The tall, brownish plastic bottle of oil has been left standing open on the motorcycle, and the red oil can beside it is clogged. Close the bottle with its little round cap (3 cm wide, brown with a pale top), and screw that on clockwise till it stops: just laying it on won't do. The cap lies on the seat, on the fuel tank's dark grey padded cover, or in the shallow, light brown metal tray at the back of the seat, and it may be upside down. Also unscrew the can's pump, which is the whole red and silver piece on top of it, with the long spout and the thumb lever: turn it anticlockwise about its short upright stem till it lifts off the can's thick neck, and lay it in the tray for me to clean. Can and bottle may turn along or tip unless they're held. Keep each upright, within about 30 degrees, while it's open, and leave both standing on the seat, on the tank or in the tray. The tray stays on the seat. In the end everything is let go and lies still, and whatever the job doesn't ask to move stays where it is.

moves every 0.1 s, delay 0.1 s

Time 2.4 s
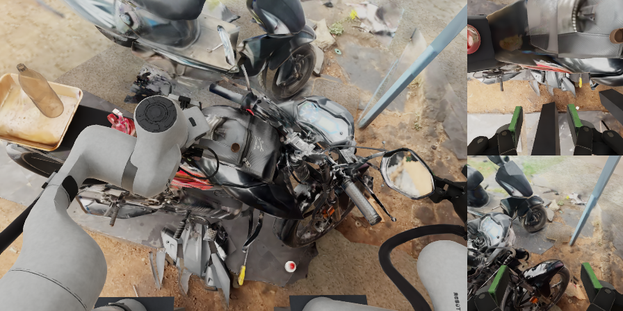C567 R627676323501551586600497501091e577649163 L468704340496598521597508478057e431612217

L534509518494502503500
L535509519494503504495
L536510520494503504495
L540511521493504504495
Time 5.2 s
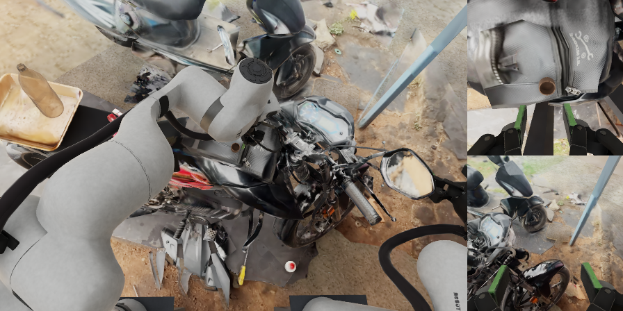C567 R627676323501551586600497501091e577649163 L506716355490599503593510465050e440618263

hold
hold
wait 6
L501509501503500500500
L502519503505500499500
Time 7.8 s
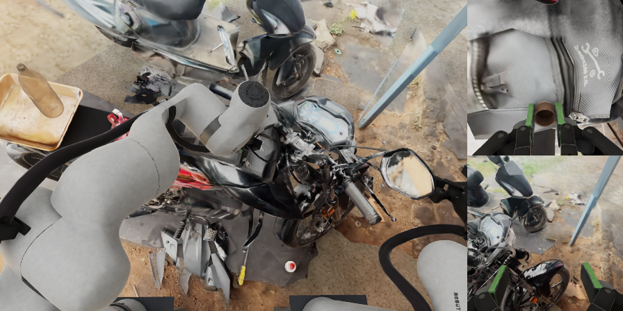C567 R627676323501551586600497501091e577649163 L506731358491599510593512465028e440620267

L499498499500500500472
L499498499500500500472
L499498499
L499498499
L499498499
L499499499
L500492499
L500486498
L501477497
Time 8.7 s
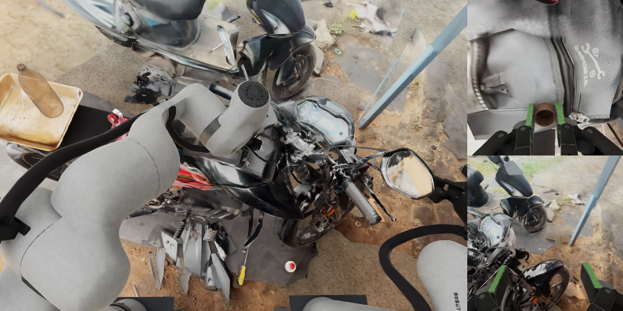C567 R627676323501551586600497501091e577649163 L506731358492599510593512465028e440620266

L502468495
L503459493
L504452490
L505462490497501500490
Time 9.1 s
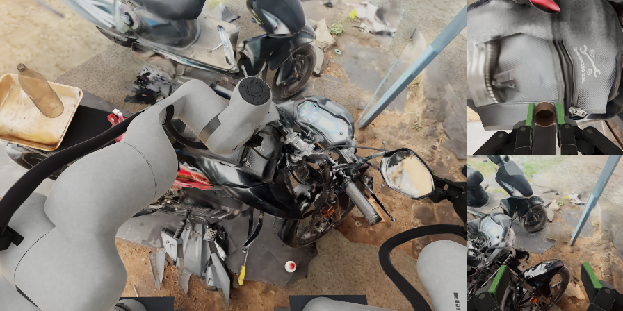C567 R627676323501551586600497501091e577649163 L506724358491599513593513466028e440618263

L504475491496501499490
L504489492496501499490
L504497493495501499490
L504499493495501499490
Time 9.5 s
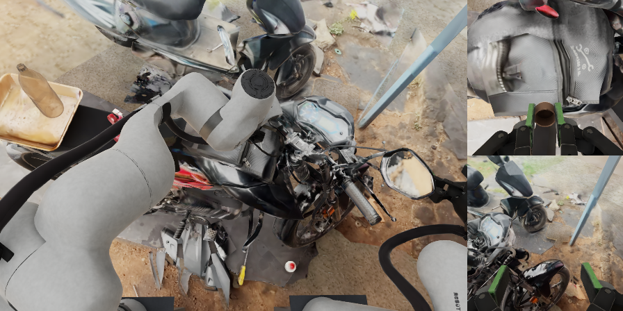C567 R627676323501551586600497501091e577649163 L507716358491599515593514466028e440617259

L504499493495501499490
L504498496496501499490
L503498498
L503498501
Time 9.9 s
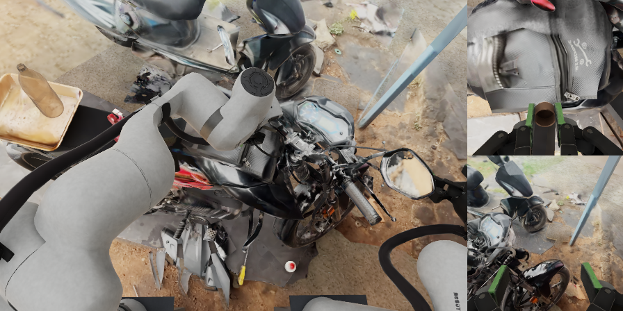C567 R627676323501551586600497501091e577649163 L507716356491599511593512465028e440617259

L502500502
L501501502
L500503502
L500503502
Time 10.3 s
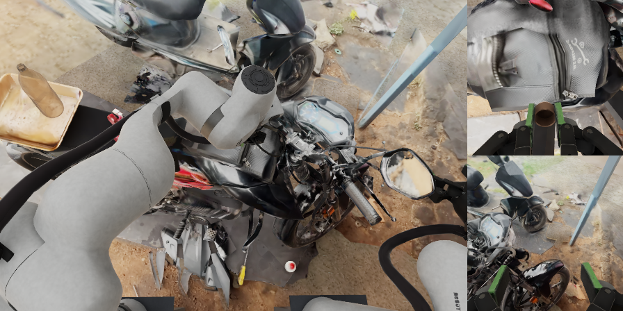C567 R627676323501551586600497501091e577649163 L507715356492599511593512465028e440617259

L501503502
L502502501
L502501501
hold
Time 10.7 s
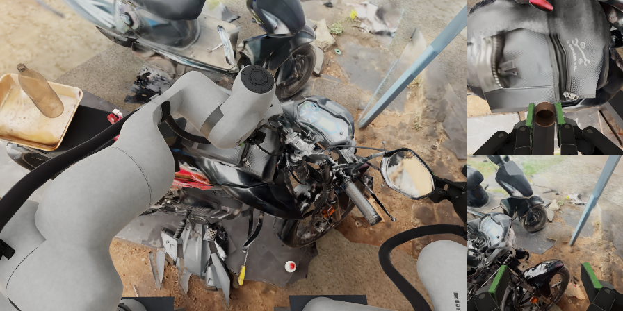C567 R627676323501551586600497501091e577649163 L507716356492599510593511465028e440617260

hold
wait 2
R506491510497498503500 L491491500503502497490
R512483519495496506500 L483483501506504493490
R514467535490492512495 L471470501511507488490
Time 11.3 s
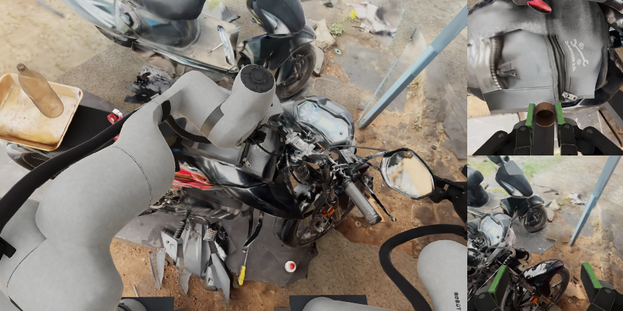C567 R628676323501552586600497501091e578648164 L508715357494599510593510464028e439616259

R514454549486489517495 L458460499515509484490
R501447557484488519492 L449454495518510483490
R489445560482487519500 L445453492520509484490
R477454552483489517494 L450460490519507486490
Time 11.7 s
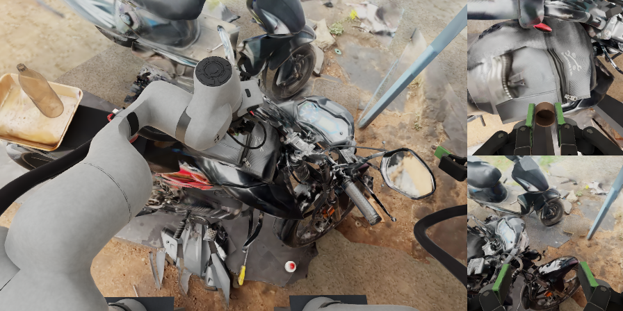C567 R629665332483559579599513511084e591639173 L502706361514597519589496454028e435613249

R470462541485491515500 L459467489517506488490
R467467530487492513500 L467474490515506489490
R474475518491494510500 L477482491511504492490
R470476513492495510500 L481484492510504492490
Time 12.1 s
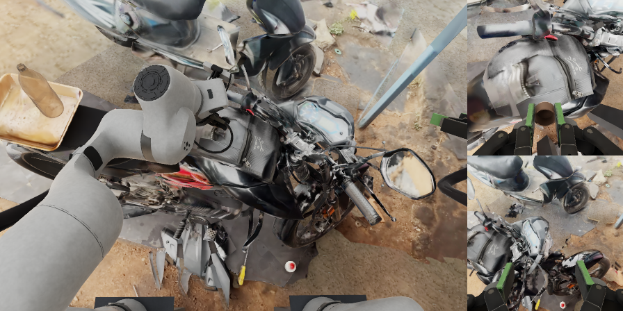C567 R620655344467567567594528519080e600628189 L492695361530590531584490446028e432610234

R465476510492495511500 L483483493510504491490
R457475510492494512500 L482480495511505489490
R464478510493495509500 L482483494509504492490
R461479510493496508494 L481483492509504492490
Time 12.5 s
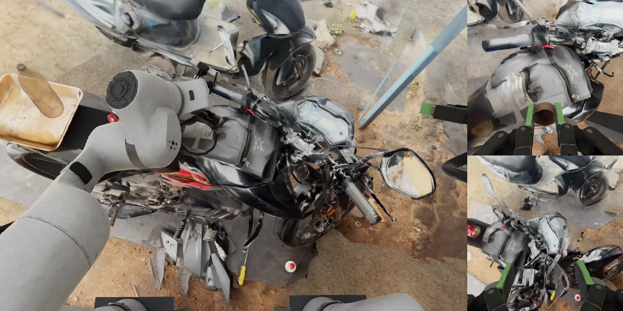C567 R611650347457568560590538522080e602625195 L489691362541584535579487441028e430610230

R459480510493496509494 L483482492510504491490
R453480509492495509495 L484480492511504489490
R461482507494496508500 L485484491509503491490
R460483506494496508500 L484484491509503491490
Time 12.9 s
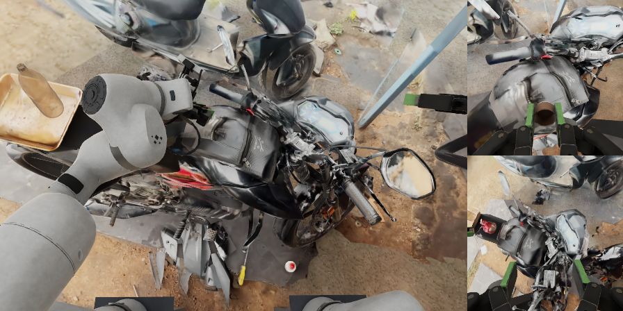C567 R599647349450568553586545523074e603623199 L486686364551577539574484435028e427610227

R457483505493496508500 L485483491510504490490
R452483504493495509500 L485482491511505488490
R459484504494496507500 L486486490508504491490
R458485504494496507494 L487487488508504490490
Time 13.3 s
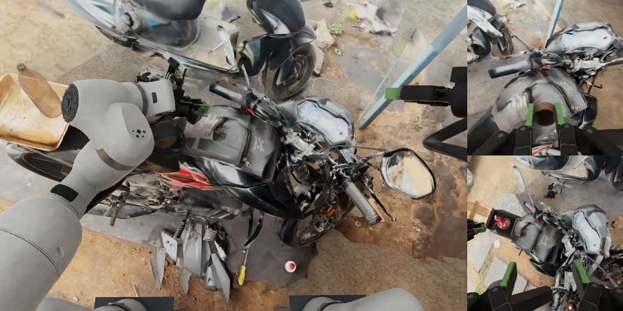C567 R587644350443567547582552525074e604621203 L483681365561567543569483429028e423610226

R456486503493496508494 L489485487508505489490
R451485502493496508495 L490484487509506488490
R459486502494497507500 L490487486507505490490
R458487501494497507500 L490487485507505489490
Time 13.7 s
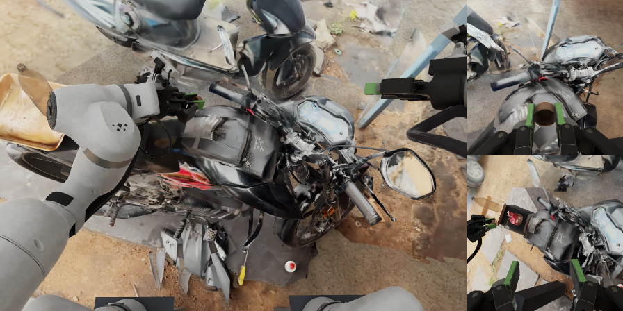C567 R575643351437566541577558525068e604620206 L481677366569557545563483424028e420610225

R456487500494496507500 L491486485507506488490
R451487499493496508500 L491485485508507487490
R459488500494496507500 L492488485507505490490
R458489500494496507494 L492488485507505489490
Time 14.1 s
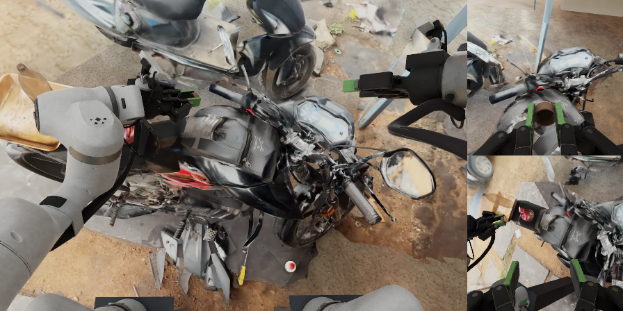C567 R563641351432564535573564525069e603619209 L479673366577546544556483419028e418611225

R456490500494496507494 L493488484507506488490
R451489498493496507495 L493487483508507487490
R458490499494497506500 L493490484507505489490
R457491499494497506500 L493491483507505489490
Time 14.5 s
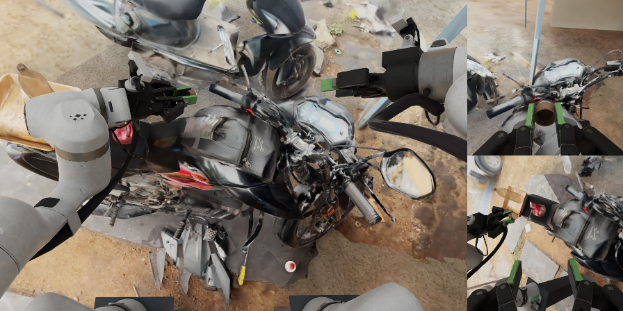C567 R551641350427562529568569525063e603618212 L478669365584535542549484414028e416611226

R456491499494497507500 L494491483507505488490
R451491499494497507500 L494490482508506487490
R459491500495497506500 L494493484506505489490
R457493500495498506494 L494494483506505489490
